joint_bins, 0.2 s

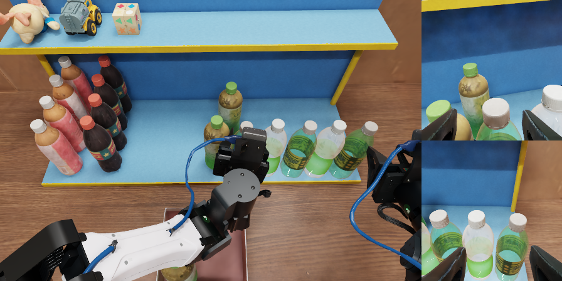R joints -34 48 41 -15 -32 -14, 295 -343 292, 95 -1 -31, 0 -100 5, 50. L joints -57 104 58 42 -46 2, 370 -93 247, 98 -18 -5, -19 -98 -8, 50. Camera 24 -21 741, 56 0 -83, -2 -100 -1

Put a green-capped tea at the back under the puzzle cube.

129 103 118 125 131 135 139 158 106 97 141 182 133 139
